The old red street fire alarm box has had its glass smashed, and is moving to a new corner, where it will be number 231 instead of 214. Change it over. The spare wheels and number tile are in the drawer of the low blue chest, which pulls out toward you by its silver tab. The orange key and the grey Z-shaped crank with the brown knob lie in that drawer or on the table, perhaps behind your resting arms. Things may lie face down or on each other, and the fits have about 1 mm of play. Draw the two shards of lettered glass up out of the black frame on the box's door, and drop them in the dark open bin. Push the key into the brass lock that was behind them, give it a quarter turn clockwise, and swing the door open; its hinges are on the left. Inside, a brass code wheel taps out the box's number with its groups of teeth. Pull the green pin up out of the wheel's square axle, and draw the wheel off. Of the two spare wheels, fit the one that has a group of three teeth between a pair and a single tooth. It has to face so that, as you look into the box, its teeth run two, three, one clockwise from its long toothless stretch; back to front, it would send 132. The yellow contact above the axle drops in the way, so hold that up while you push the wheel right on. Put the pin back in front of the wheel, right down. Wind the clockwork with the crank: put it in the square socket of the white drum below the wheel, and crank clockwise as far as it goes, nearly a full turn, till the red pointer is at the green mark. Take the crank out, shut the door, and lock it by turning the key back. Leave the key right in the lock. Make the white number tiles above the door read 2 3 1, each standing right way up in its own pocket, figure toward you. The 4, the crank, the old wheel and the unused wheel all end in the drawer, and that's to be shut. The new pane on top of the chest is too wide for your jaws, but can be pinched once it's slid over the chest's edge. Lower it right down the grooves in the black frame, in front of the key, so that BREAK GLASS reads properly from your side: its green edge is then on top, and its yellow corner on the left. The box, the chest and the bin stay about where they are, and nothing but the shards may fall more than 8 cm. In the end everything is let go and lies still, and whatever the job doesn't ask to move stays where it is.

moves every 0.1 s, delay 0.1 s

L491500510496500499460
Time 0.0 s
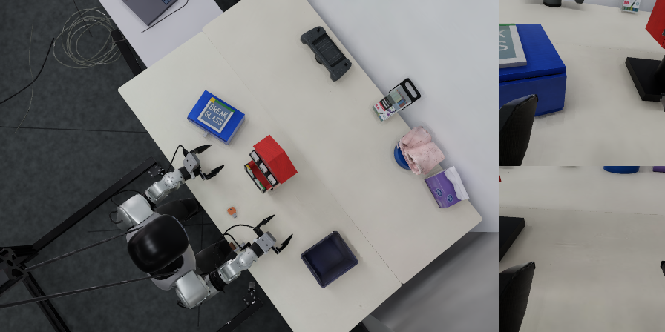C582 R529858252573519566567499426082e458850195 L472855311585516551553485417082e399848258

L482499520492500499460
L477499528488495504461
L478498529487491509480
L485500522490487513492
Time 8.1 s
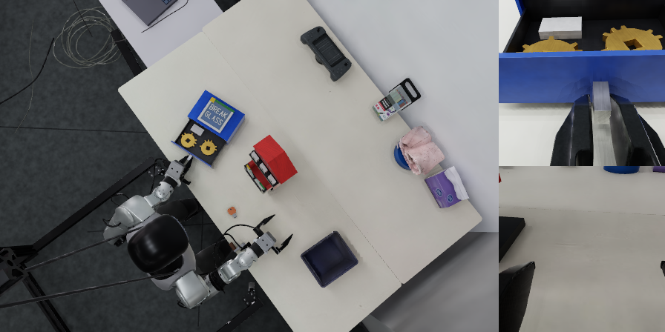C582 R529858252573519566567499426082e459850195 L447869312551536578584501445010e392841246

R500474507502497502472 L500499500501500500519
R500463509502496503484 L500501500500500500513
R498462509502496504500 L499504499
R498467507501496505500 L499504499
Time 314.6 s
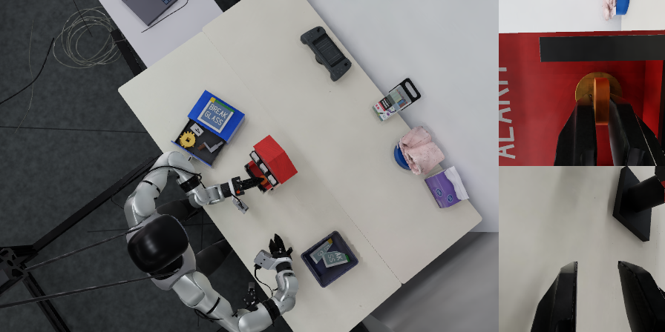C582 R519854242477557579545435561024e497818180 L511841289596502528498600500007e439826299

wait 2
L500500500493500495493
L500500500486500490493
L500499500482500487493
L501499500482501487493
L501499500481501487493
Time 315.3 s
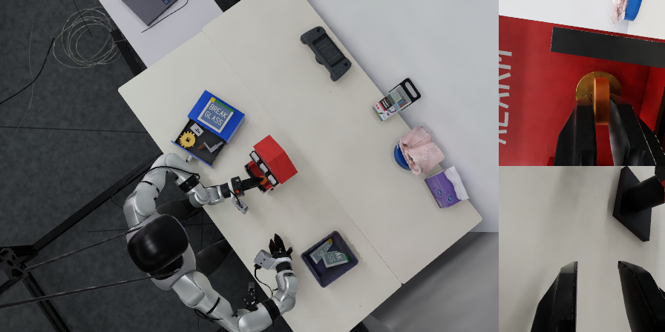C582 R519854242477557579545435561024e497818180 L511841289596493529512598483007e436830297

L501499500481501487493
L501499500480500487493
L501500500480500487493
L500499500481500487493
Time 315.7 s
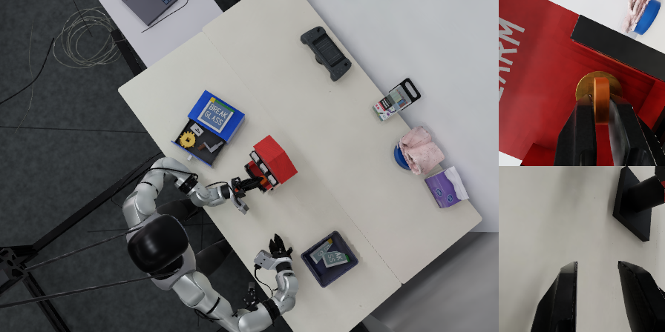C582 R519854242477557579545435561024e497818180 L511841289594485531528588461007e434835295

L500500500481501487493
L500499500481501486493
L500499500480501486493
L500500500480501486493
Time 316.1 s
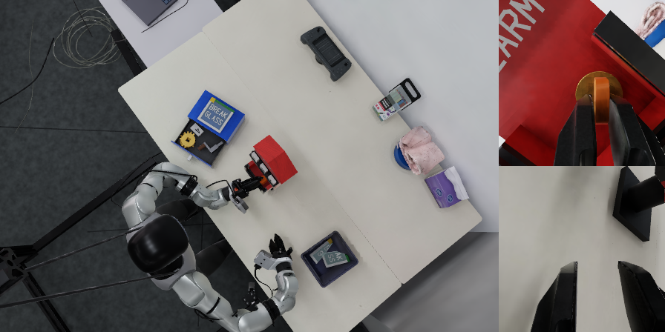C582 R519854242477557579545435561024e497818180 L511841289591477536541572443007e433838291

L500499500480501486493
L500499500481500486493
L500499500481500487493
L500499500480501486493
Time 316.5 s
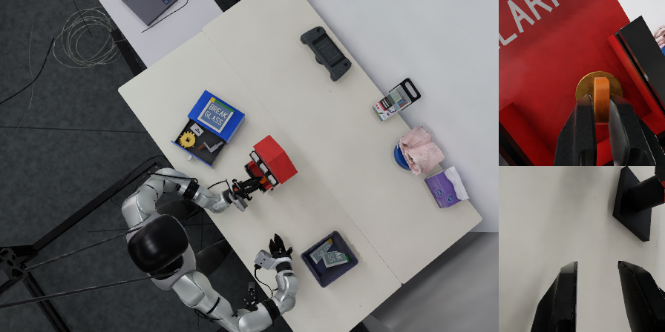C582 R519854242477557579545435561024e497818180 L511841289586471542551549430007e433842287

L499499500480501486493
L499499500480501486493
L499499500480501486493
L499499500480501485493
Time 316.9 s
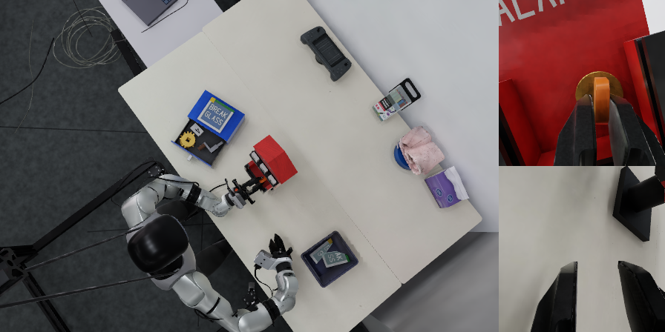C582 R519854242477557579545435561024e497818180 L512841289581468549557523421007e435844282

L499499500480500485493
L499499500484500488493
L499499500488500491493
L499499500493501494493
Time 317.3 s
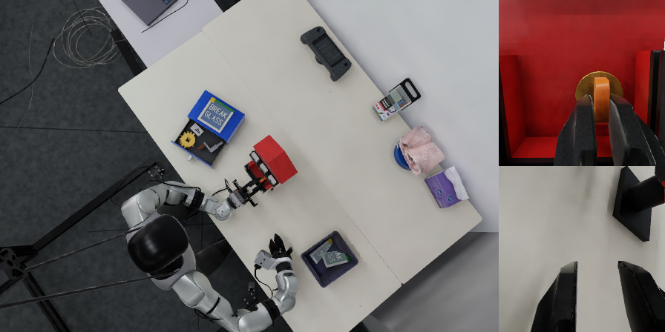C582 R519854242477557579545435561024e497818180 L512841289576467556559499419007e436845278

L499499500496501497493
hold
hold
hold
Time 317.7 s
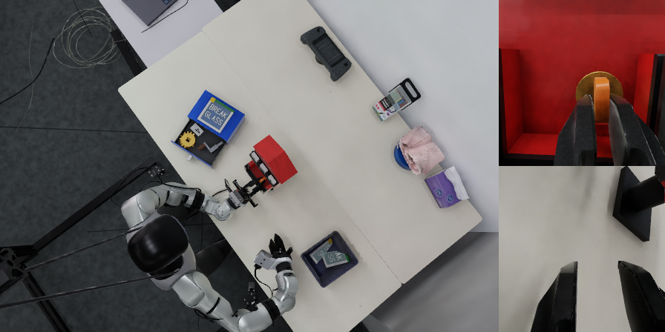C582 R519854242477557579545435561024e497818180 L512841289576467556558496419007e437845277

hold
hold
L500499499
L500499498
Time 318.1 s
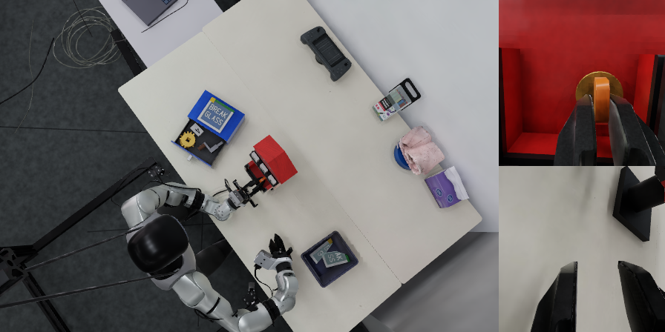C582 R519854242477557579545435561024e497818180 L512841289576467556558495419007e437845277

L500499499502500501493
L500499499505500503493
L501499499504500502493
L502499499503500501493
L502499501
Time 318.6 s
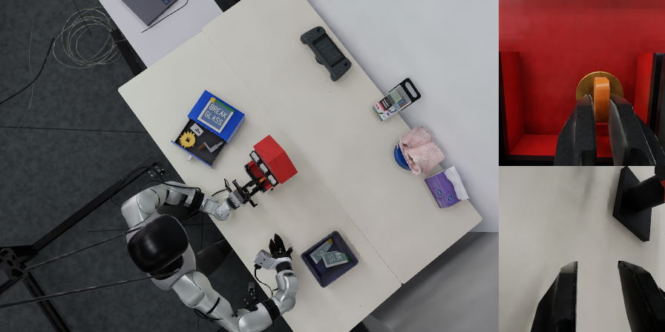C582 R519854242477557579545435561024e497818180 L511841289576467555558499419007e436845278

L502499501
L503499501
L503499502
L500500500500500500493
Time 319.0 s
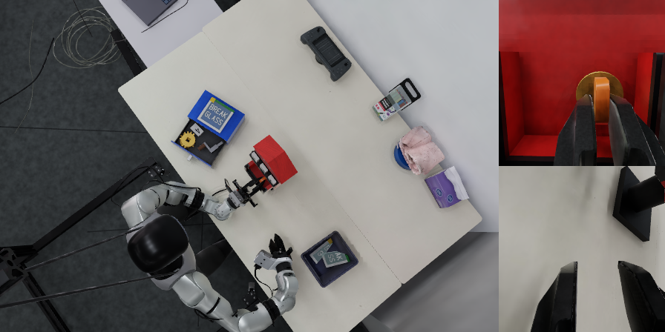C582 R519854242477557579545435561024e497818180 L512841289576467555558499419007e437845278

hold
L500500499
hold
L500500500500500500514
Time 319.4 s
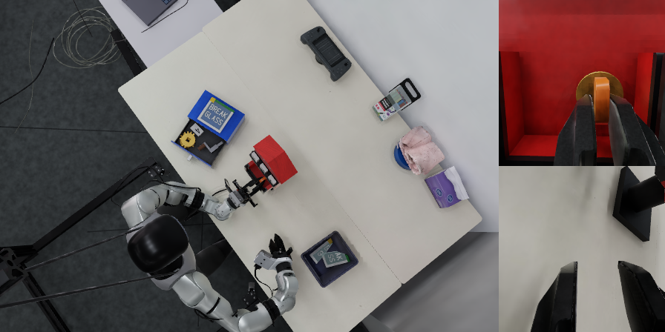C582 R519854242477557579545435561024e497818180 L512841289576467555558499419007e437845278

L500500499500500500514
L500500499500500500510
L501501498
L501502498
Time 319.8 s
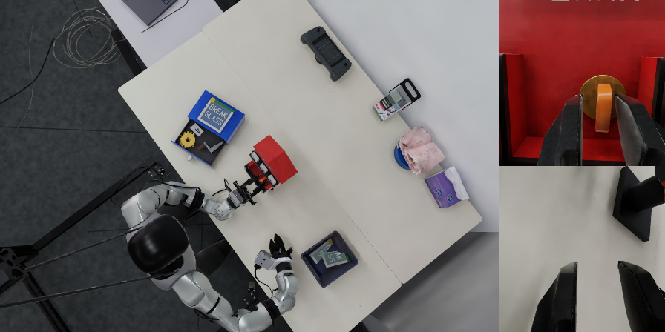C582 R519854242477557579545435561024e497818180 L511841289575466556559498419020e437845278

L501502499
hold
hold
hold
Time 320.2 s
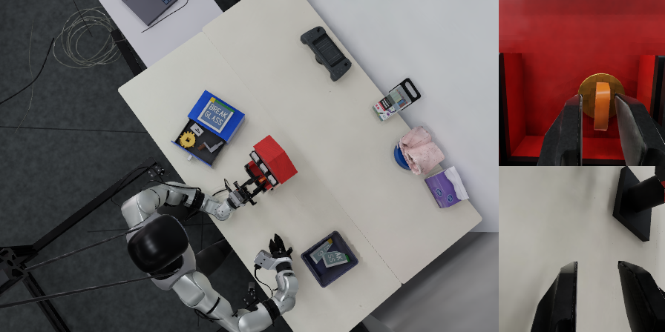C582 R519854242477557579545435561024e497818180 L511841289576466556559498419020e436845278

L496502497
L491504494
L489504491
L488505489
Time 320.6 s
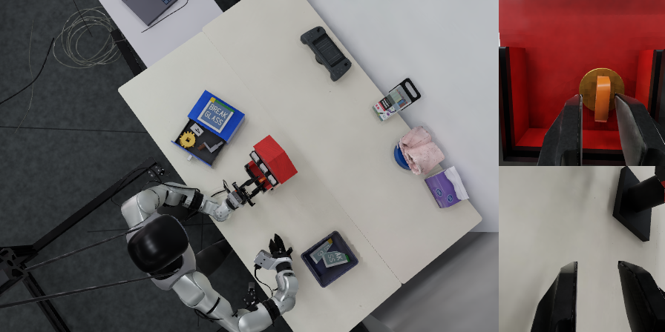C582 R519854242477557579545435561024e497818180 L509842288576467557559498419020e435846277

L489504490
L491504491
L492503492
L495502495
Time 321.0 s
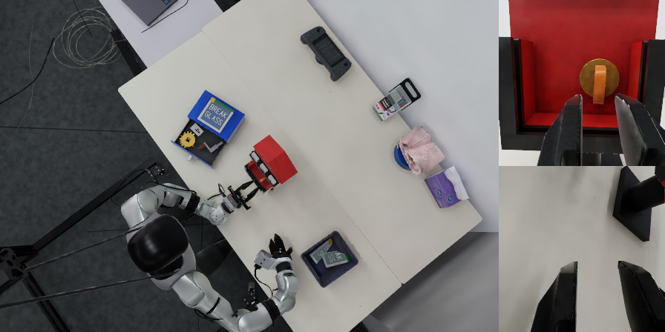C582 R519854242477557579545435561024e497818180 L506844285575466556559498419020e433847276

L495501495
L495503495
L493504494
L494503494
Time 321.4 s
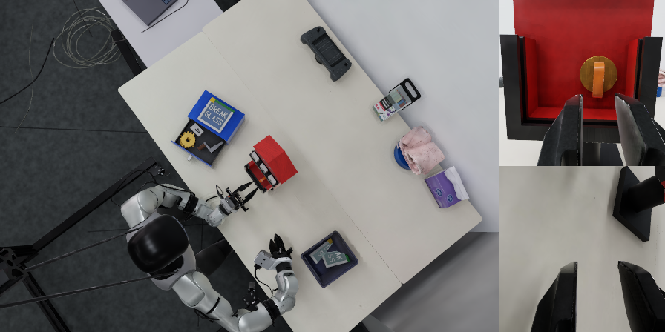C582 R519854242477557579545435561024e497818180 L504844284575466556559498420020e431847276

L496501495
L498501497
L499501498
L499502498
